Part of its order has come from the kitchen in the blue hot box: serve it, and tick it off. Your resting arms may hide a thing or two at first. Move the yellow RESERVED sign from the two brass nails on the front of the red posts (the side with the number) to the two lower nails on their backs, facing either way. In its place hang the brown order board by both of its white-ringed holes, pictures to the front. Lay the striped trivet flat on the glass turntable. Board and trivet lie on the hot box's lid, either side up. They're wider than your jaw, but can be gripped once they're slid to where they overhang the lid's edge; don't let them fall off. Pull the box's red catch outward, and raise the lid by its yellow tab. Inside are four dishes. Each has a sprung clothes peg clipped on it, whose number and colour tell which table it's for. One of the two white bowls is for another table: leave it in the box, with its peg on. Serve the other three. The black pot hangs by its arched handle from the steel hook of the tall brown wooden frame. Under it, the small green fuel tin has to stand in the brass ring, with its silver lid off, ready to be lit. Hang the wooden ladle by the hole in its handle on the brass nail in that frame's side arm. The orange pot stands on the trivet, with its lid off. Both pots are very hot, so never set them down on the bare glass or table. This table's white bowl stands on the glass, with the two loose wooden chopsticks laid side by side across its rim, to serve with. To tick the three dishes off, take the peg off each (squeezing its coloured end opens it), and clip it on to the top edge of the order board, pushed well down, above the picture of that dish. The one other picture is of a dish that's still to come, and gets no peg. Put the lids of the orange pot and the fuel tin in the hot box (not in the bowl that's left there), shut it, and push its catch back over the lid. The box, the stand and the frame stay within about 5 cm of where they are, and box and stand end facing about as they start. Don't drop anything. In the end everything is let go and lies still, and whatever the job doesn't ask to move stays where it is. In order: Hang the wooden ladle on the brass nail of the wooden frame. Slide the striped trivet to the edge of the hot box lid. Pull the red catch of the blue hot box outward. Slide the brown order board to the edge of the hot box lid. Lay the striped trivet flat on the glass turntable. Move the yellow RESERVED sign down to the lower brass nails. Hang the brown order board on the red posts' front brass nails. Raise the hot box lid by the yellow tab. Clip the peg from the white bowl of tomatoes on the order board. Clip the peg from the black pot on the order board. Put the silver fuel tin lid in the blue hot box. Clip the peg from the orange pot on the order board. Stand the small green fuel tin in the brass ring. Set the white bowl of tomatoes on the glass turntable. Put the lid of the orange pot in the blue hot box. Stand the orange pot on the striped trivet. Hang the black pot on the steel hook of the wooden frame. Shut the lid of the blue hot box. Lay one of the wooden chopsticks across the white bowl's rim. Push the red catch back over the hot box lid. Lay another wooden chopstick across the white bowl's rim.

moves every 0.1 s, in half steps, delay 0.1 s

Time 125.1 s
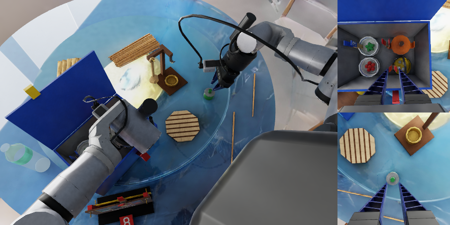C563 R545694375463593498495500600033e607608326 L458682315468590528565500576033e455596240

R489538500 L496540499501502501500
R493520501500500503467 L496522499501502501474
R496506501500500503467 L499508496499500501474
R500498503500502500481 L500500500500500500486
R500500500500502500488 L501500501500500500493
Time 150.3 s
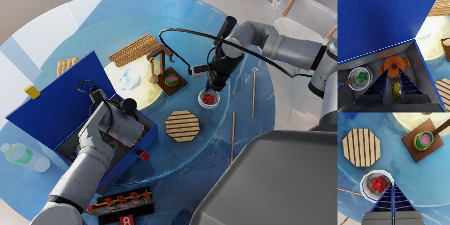C563 R540694371472596497489500599004e602605330 L448684335470583547584500554033e458604242

R500524500 L497494503
R500506500 L497494503
L499496501
L499496501
L499496501
L499496501
L499496501
L499496501
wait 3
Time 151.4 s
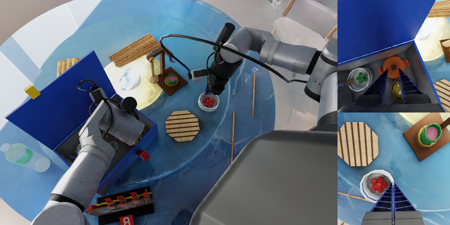C563 R540697371472596497489500599004e601608330 L447683335469583547584500554033e459604242

hold
R500510500 L497520506500502500500
R499518499 L494540511
R500520497 L493548507499502499500
R501516499 L490542504
R503510500501498499521 L493524501500500500467
R501506499500498497521 L499510499500500500467
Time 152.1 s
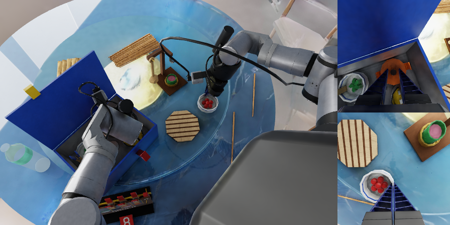C563 R539700371472596497489500599006e600610329 L446691337471583548585500552026e463608244

R500502497500500500515 L499504499500500500481
L500504497499500499483
R504502499 L500504497499500499483
L500504497500500500483
L501504499
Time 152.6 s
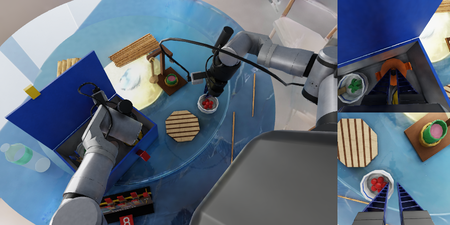C563 R539700371472596497489500599023e600610329 L446691337471583548585500552017e463609244

R506480500 L499486499
R510456501 L496468499
R501452499 L490464493499498499490
R494462494 L489476486497496497490
R475474483499502501500 L476486459494488494490
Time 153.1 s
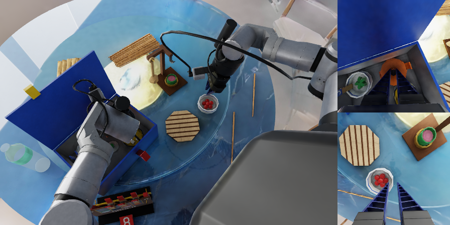C563 R540693371472596497489500599023e602606330 L444686336470583547585500553017e459605242

R458480480500504503500 L466490438492480492490
R445484473500504503500 L479496405486476489490
R441486469500504503500 L503498384486474486490
R436484468500504503500 L518502385487478487490e445500439
R439484468500504503500 L524504397489480489490e457508446
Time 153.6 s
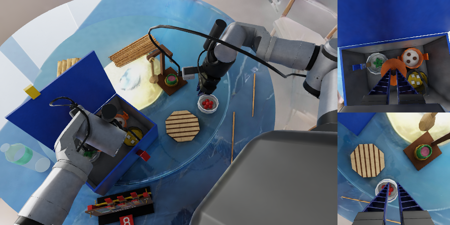C563 R526687365470595499495500600023e598606331 L439684311469590530570500571017e447601232

R439484468500504503500 L524506425492486492490
R439486468500504503500 L517506446493490493490
R436486468500504503500 L513522467496494496490
R438484469500504503500 L504534479497496497490
R438484469501504504500 L504556487
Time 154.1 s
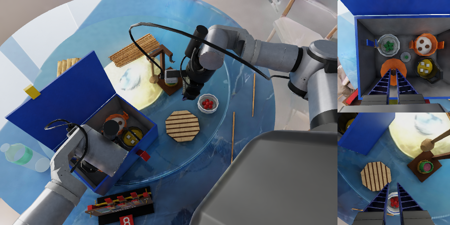C563 R510683357467594500501500600023e590609333 L442687298472593523563500577017e442603224

R439484468501504504500 L501572496
R439484468499504504500 L503564494
R438484469500506503500e453522499 L500546494
R439484470500506503500e451522499 L499522499500500500514e506522497
R436482468499504504500 L500510497500500500511e501516496
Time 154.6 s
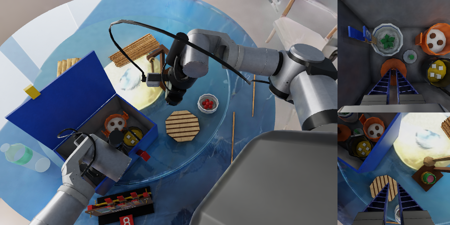C563 R496679350464593502506500600023e580612334 L442699298472593523563500577018e444609225

R438482472500506503500 L503504500500500500508
R439486470500506503500 L504504499
R439486470501504504500 L504470496
R442486470500504503500 L503436494
R441490469500506503500 L499400499
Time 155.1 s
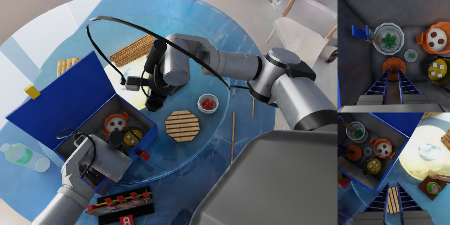C563 R478674342461592504512501599023e566615333 L442693297471593522563501577027e442607221

R438492472501506504500 L499386493
R441504469501504504500 L467398470508510506500
R441512469501504504500 L441420446514518511500e450470397
R443524469501504504500 L422438422513518513500e453480371
R443528472501504504500 L426444418514520511500
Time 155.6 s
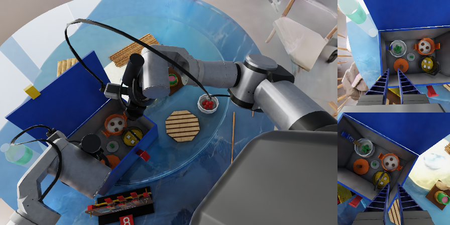C563 R462675334457590508517500599023e553618329 L430669286468589532570500571027e434595205

R449538472500502506500 L426448424513518513500
R450542473500502506500 L435456432511516511500
R458550475501504504500 L455468452510512507500
R456548473501502504500 L470482465506506506500
R466542477501500504500 L490494484e504502473
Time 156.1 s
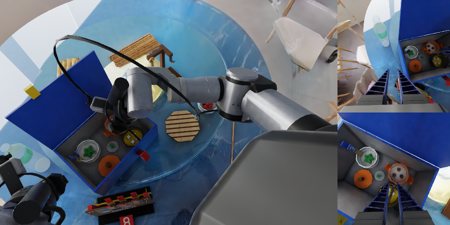C563 R449685328452587509519500598023e545623323 L415658272464582545579500562027e430588180

R473534484500502503500 L497500494
R486520492 L503504500
R496506496 L503504500
L503504500
hold
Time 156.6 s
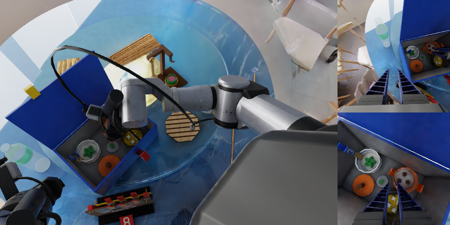C563 R446690326451587510520500598023e541625319 L415658271464582545579501561027e431588177

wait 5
R493520501
R487540504
R489548506
R492544506
R497524503500500500477
R501508504500500500477
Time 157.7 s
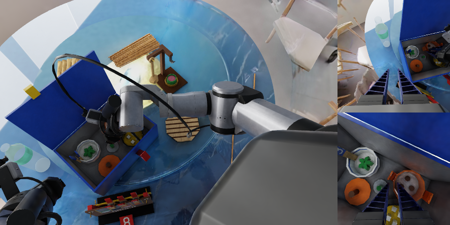C563 R442698326451587510520501598011e538627316 L415658271464582545579501561027e431588177

R503502503501500499490
R503502503
hold
hold
R501472501
R503444503
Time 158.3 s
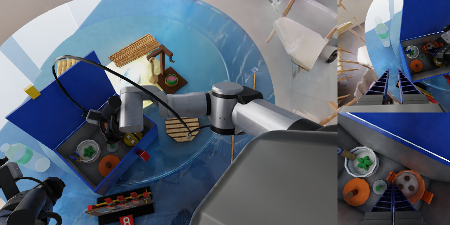C563 R443697326452587510520500598004e538625317 L415658271464582545579501561027e431588177

R500404503
R506384503
R506388503
R508404503
R530434504500496503497
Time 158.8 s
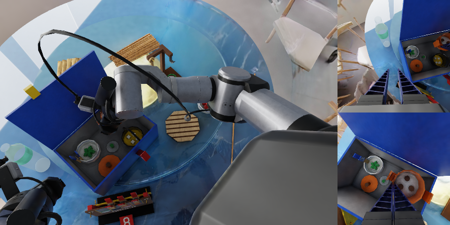C563 R445675326452587510520500598004e541619323 L415658271464582545579501561027e431588177

R544454507500494503497
R581482510501492499497
R603490510501488499497
R623498513501486499497e615514527
R626496513501486499497e623508518
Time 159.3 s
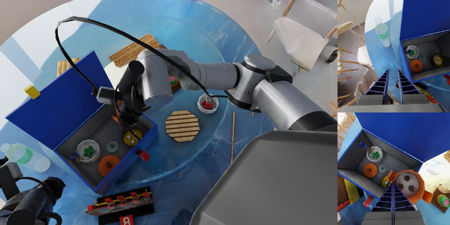C563 R467667329451587506511499599004e561616330 L415658271464582545579501561027e431588177

R630500511501486499497
R629502513501486499497
R622524505500488500497
R616544500500488503497
R607568489499490501497
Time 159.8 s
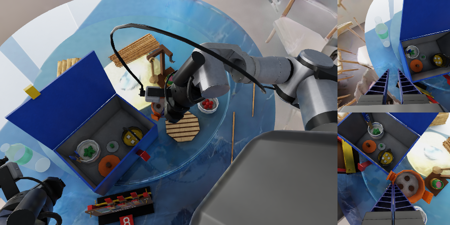C563 R496670331451587501500498600004e590615331 L415658271464582545579501561027e431588177

R598578487497492503497
R564586490497494500497
R535590496e525540466
R511570497e507544476
R506552497
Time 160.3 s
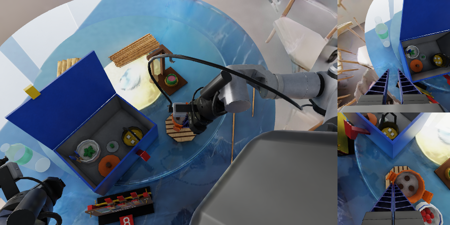C563 R513690329451587498494499600004e609616322 L415658271464582545579501561027e431588177

R500524503
R501508499
hold
hold
R500508500
R499516499
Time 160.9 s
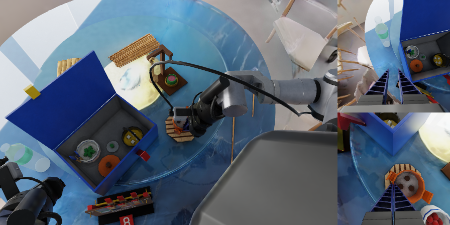C563 R513695329450587497494500600004e608620320 L415658271464582545579501561027e431589179

R499518499501500501497 L520506520500498500500
R500514500 L542514540501496501500
R501508499501500499519 L571520568504494501500
R500504500501500499519 L585526582503492503500
R500500500500500500514 L593526588503494503500
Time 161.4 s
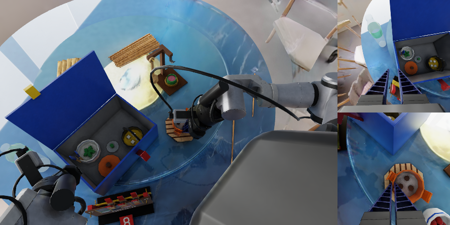C563 R513698328450587499494498600020e609621320 L427663283461581544575500566027e432596193

L588526585503492503500e533562617
R508472500 L585526585503492503500e547562617
R517446503 L588528585504490501500
R504438521501510507500 L585526585503490503500
R490442535501520510500 L585528585501490504500
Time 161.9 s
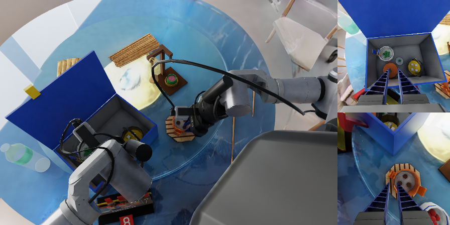C563 R514690330449586500498499600022e610618320 L451670305455579543569500572027e443608223

R470436555501532518500 L571524576501490504500
R458430571501542524500 L564520566503492503500
R465446555501534518500 L541512547503494503500
R476462538501522513500 L530508532
R487480518501512507500 L509502517
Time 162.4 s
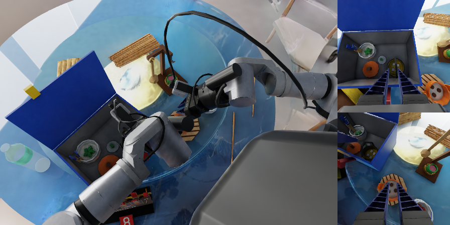C563 R507676343438577517526500596022e611617320 L466675320451577541565500576027e460612240

R497494506 L501498507
L497498503
hold
hold
hold
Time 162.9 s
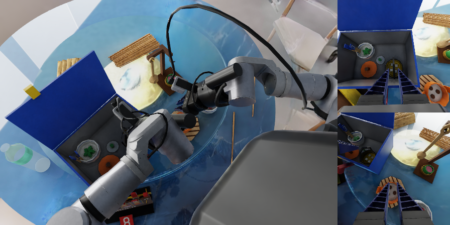C563 R506675344438576518528500596022e611618320 L466675321451577541565500576027e462613242

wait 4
L493518504500496500500
L489538509500494500500
L486544506500494500500
L487538504500494500500
L493522501500496500472
L499510499499498499472
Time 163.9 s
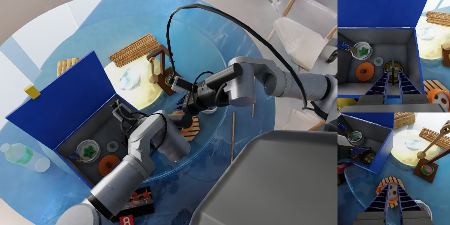C563 R506675344438576518528500596022e611618320 L464683323449576540562500579014e464615242

L499502499500500500486
L501502499500500500494
L501502499500500500493
L501502499499500499493
L497492500
L494480503499502499493
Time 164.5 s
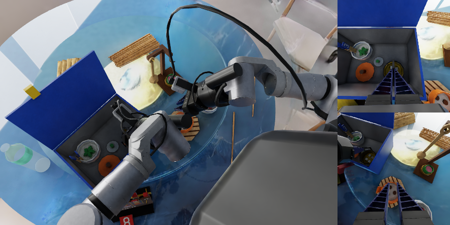C563 R506675344438576518528500596022e611618320 L464683323449576540562500578007e464615242

L490480507500512500493
L492488511503522500493
L483498517501546499493e439480462
L476502521500568500493e424478444
L465498524501578501493
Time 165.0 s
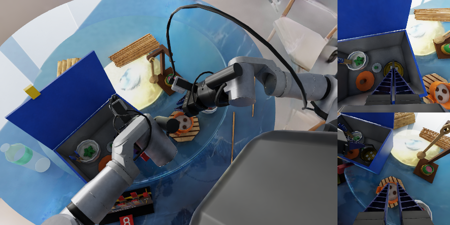C563 R506675344438576518528500596022e611618320 L461680327462577552581500558007e456612237

L473502524499578499493
L475500514500544500493
L475496514501534499493
L490498513500534497493
L469498511500530500493e497504494
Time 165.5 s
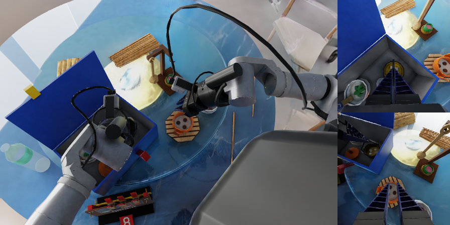C563 R506675344438576518528500596022e611618320 L455681332497577564600500505007e446608228

L483498514500534500493e501512499
L479496516503534497493
L479496516503536497493
L480502511501524499493
L486504509500514497493
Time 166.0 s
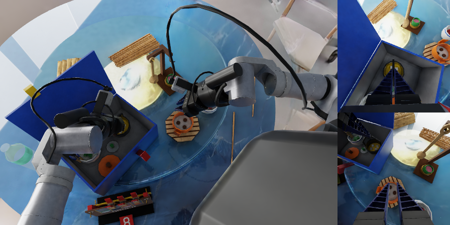C563 R506675344438576518528500596022e611618320 L452681335517577562596501472007e448610230

L494514503500506497493
L496520501
L500514500499500499517
L501502501500500497517
L501500499501500499513
